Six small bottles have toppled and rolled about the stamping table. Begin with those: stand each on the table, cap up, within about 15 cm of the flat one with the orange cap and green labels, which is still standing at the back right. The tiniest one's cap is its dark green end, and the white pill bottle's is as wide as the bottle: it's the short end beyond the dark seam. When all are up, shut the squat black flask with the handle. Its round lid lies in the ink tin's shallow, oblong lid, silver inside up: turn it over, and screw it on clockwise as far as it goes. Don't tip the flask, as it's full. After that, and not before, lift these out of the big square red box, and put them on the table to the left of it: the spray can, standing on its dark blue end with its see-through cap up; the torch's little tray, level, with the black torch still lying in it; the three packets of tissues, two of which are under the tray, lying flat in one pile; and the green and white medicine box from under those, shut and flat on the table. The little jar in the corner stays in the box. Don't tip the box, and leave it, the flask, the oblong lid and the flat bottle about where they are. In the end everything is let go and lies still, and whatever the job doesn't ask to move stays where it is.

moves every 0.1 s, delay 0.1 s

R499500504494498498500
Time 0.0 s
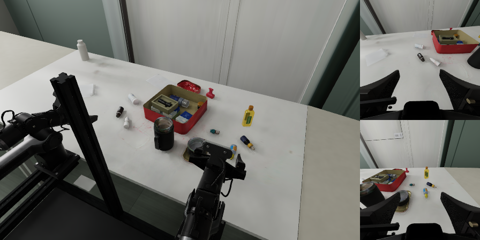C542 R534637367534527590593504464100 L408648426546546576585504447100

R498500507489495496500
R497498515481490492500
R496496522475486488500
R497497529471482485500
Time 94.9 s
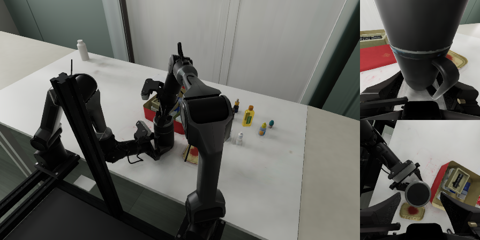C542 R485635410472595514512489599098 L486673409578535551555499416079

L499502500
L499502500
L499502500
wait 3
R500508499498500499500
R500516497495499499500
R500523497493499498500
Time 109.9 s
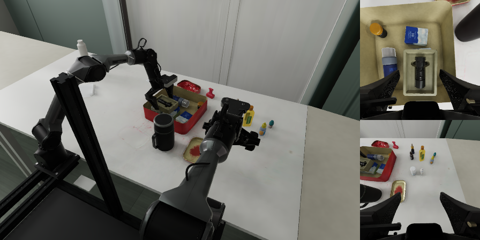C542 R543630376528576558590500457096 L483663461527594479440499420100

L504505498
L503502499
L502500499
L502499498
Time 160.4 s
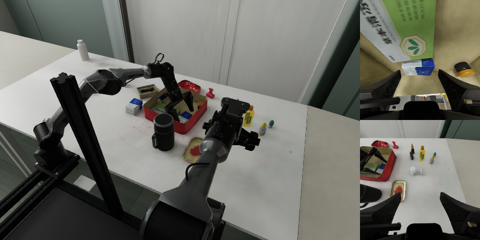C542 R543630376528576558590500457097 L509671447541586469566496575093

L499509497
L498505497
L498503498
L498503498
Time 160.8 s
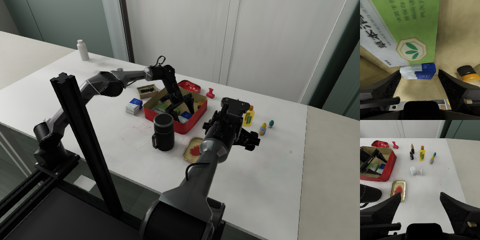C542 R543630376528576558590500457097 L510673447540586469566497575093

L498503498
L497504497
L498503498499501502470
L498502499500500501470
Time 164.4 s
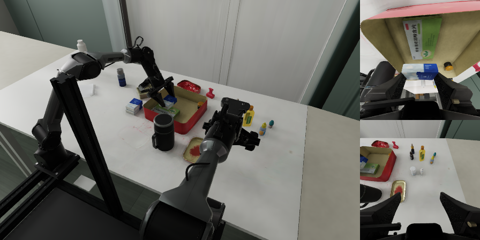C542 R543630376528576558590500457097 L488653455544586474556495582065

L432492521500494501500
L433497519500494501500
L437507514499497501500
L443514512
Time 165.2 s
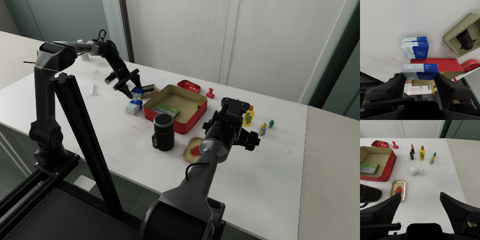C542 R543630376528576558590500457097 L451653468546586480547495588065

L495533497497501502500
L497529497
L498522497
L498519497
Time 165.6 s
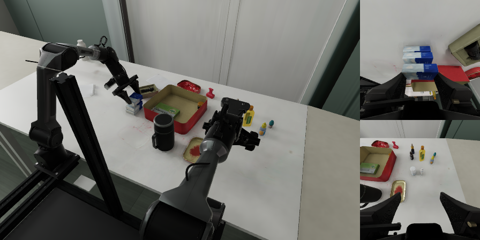C542 R543630376528576558590500457097 L449661468545587479547497588065

L498512496
L498507496
L498506496498501500529
L498507496498501500529
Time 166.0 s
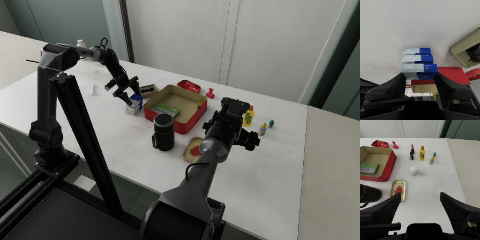C542 R543630376528576558590500457097 L449662468545587479547497588072

L498507496498501500515
L498507496
L498507496
L498506496
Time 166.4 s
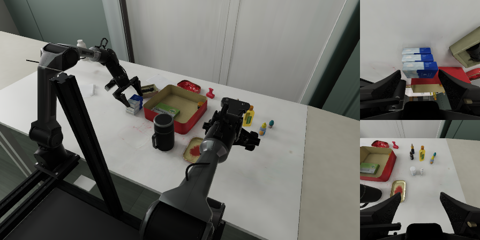C542 R543630376528576558590500457097 L449662467545587479548497588093

L498505497
L499504498
L500502500
hold
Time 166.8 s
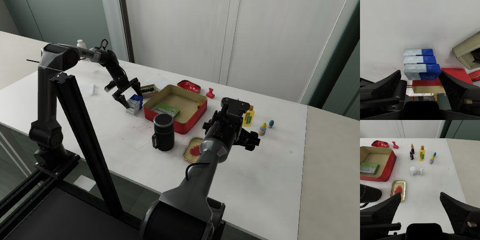C542 R543630376528576558590500457097 L449664466545587477548498588093

hold
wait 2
L496486502
L492472504
L506459504505499502506
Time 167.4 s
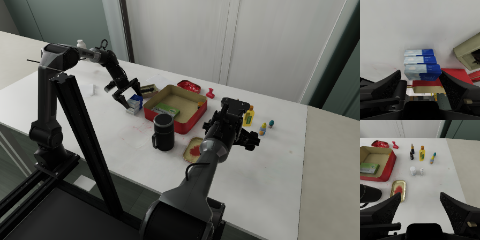C542 R543630376528576558590500457097 L448663467545586477548499588093

L521451503511498505506
L546462497512499508500
L565475490511501509500
L570490487509502509500
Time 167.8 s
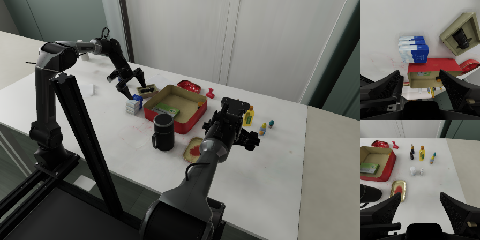C542 R543630376528576558590500457097 L457650468541590486547493588099

L568500487508501509500
L555510489505501510500
L544515490503501510500
L525519492500501508500
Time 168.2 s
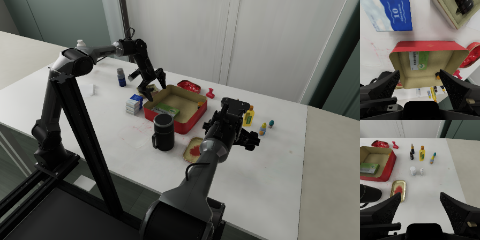C542 R543630376528576558590500457097 L480651464532594491551491586099

L511520496499500505500
L503512498
L501504501
hold
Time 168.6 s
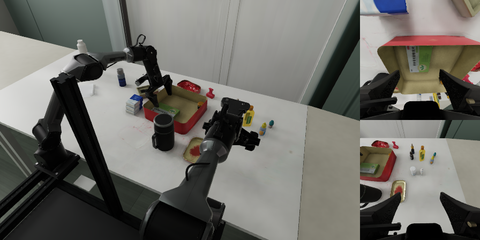C542 R543630376528576558590500457097 L484657461527596489552495585099

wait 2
L502511500501500502500
L504523500501500503500
L505532498500501503500
L506537496499501503500
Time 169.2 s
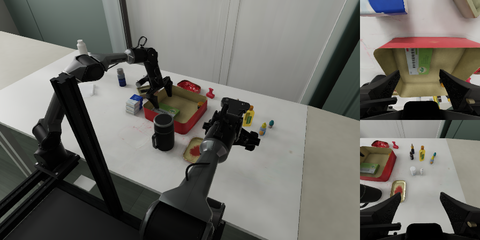C542 R543630376528576558590500457097 L484661462525596490552496585099

L505533496
L505527497
L504519497
L503514497
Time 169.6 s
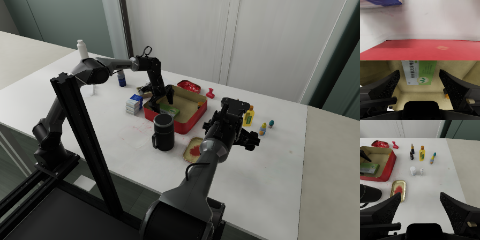C542 R543630376528576558590500457097 L485671461523597489551498586099

L502509497
L502505497
L502503496
L502502496
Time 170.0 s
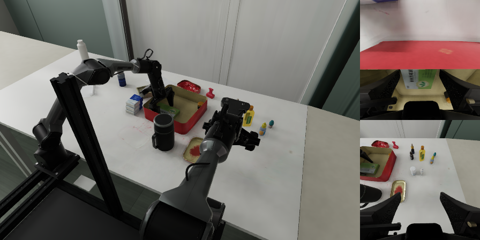C542 R543630376528576558590500457097 L486674461523597489551498586099

L501502496
L501502496
L501501497500501500469
L501500498500501500469
L501499499500500500484
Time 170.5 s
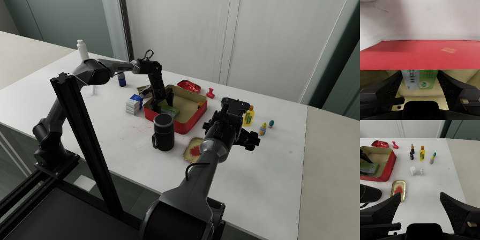C542 R543630376528576558590500457097 L486675460522597489552498585080

L500499500500500500494
L500499500500500500495
L500499500500500500495
L500492500500500500505
L500485500
L500478501
L500471501
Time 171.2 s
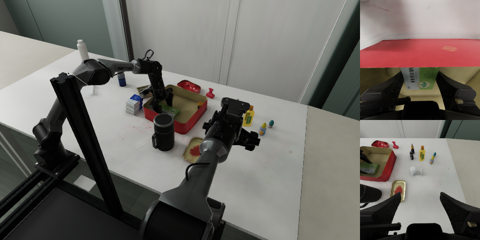C542 R543630376528576558590500457097 L486674460522597488553498585073

L500470501
L500473502
L499481503
L499487503
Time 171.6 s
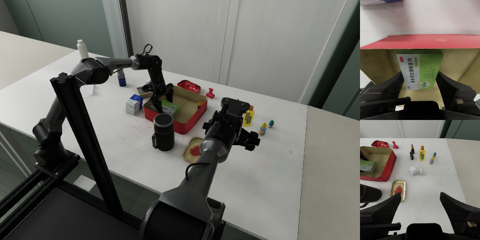C542 R543630376528576558590500457097 L486667460523597488553498585073

L499490503
L499491503
L499492503
L499492503
L499493503
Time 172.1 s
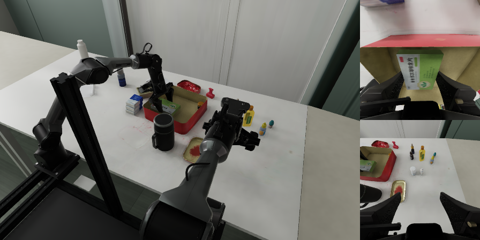C542 R543630376528576558590500457097 L486666460522597488553498585073

L500495502
L500497501
hold
hold
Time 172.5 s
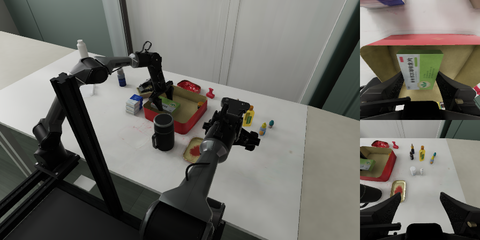C542 R543630376528576558590500457097 L486665460523597489553498585073

hold
L499487500501499499500
L499474500502499498500
L492465498501493498500
L485462496500488498500
L462475503498481500500
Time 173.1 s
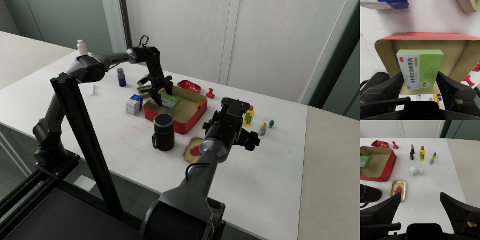C542 R543630376528576558590500457097 L486656460525596492549495587073

L440489510496476503500
L427499522497479503500
L424502529499484502500
L424503533501492500500
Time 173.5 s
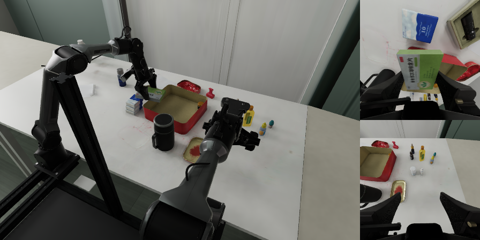C542 R543630376528576558590500457097 L467649463524597494528499596073

L426505534501497500500
L428510533501502500500
L430515532500505499500
L440525529500512499500
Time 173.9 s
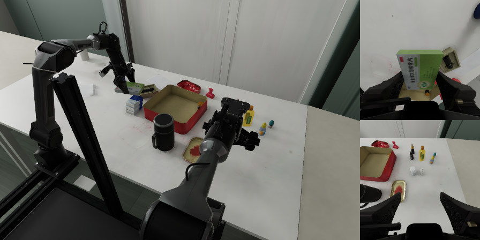C542 R543630376528576558590500457097 L441650476524597497523497597073

L448535527499517500500
L465546521498522500500
L478549517498525500500
L490545511499519500500
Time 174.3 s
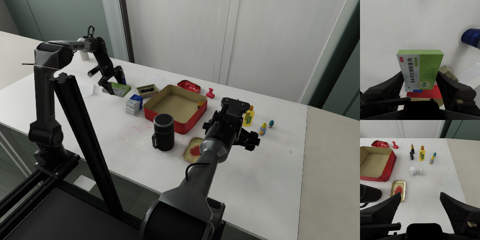C542 R543630376528576558590500457097 L424660484523597493540497592073

L496542507499512499500
L499534505500505499500
L499529503
L500523501
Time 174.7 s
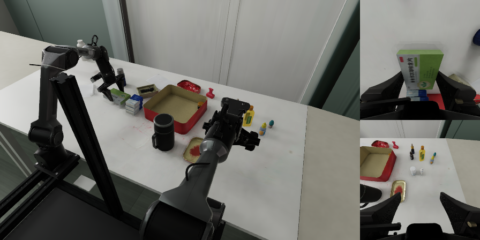C542 R543630376528576558590500457097 L422671486522597489553498585073

L500519499
L500512498
L500507498
L500506498499500499525
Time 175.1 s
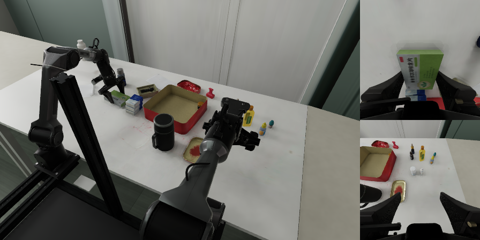C542 R543630376528576558590500457097 L422674487522597490553497585073

L500506498499500499525
L500506498499500499514
L500506498
L500506498
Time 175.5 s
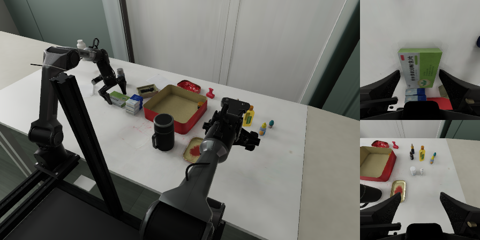C542 R543630376528576558590500457097 L422674487522597490553497585097

L500506498
L500505499
L500504499
L500503499
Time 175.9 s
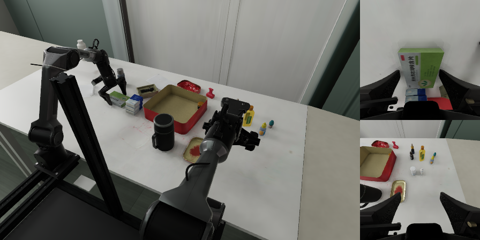C542 R543630376528576558590500457097 L423675486523597489553497585098

hold
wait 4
L498489501
L497479501
L495461499502499500500
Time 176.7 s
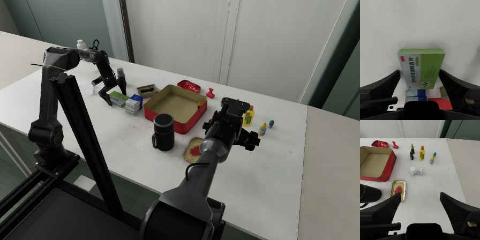C542 R543630376528576558590500457097 L422675486523597488553498585098

L493445498506499500500
L492442489508498500500
L491448479508498500500
L491461473506498501500
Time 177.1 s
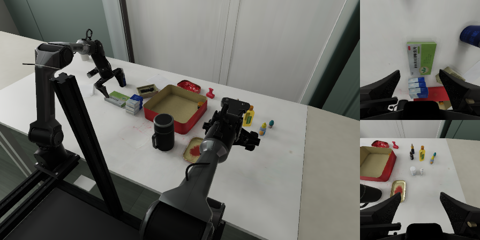C542 R543630376528576558590500457097 L421660485524597495552492585098

L492470473504499501500
L493478480504499501500
L495482484503499500500
L496488491
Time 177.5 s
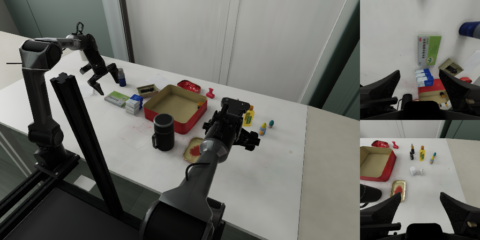C542 R543630376528576558590500457097 L419651476525597498551488585098

L497492496
L498495499
L498496500
L499497500
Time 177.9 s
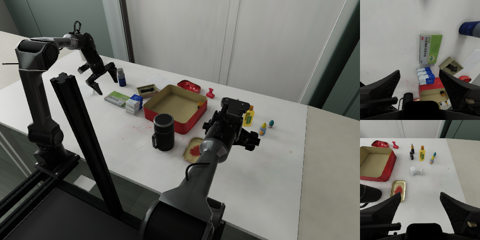C542 R543630376528576558590500457097 L419649475525597499551487585098

L499498500
hold
hold
hold
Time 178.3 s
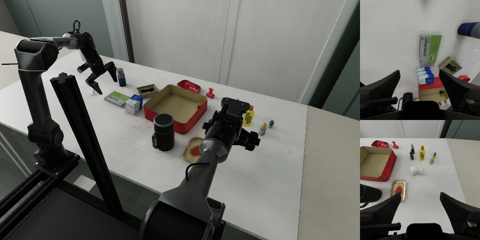C542 R543630376528576558590500457097 L418648475525597500550487585098

hold
hold
hold
hold
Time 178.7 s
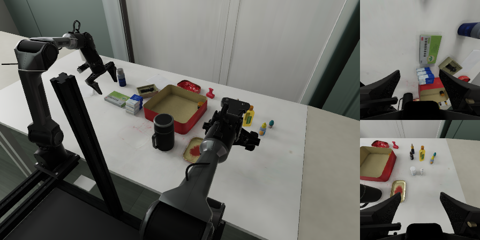C542 R543630376528576558590500457097 L418648475525597500550487585098

hold
hold
hold
hold
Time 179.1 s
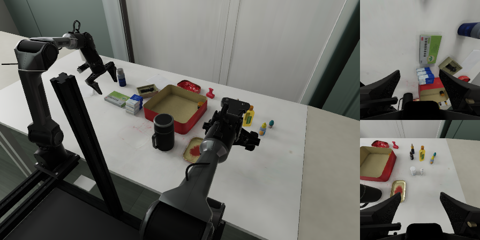C542 R543630376528576558590500457097 L418648475525597500550487585098

hold
hold
hold
hold
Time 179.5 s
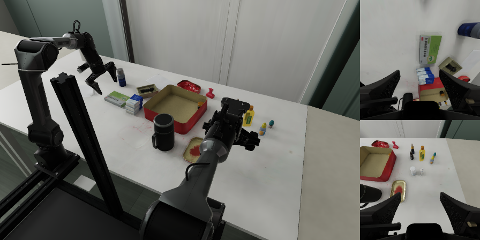C542 R543630376528576558590500457097 L418648475525597500550487585098

done
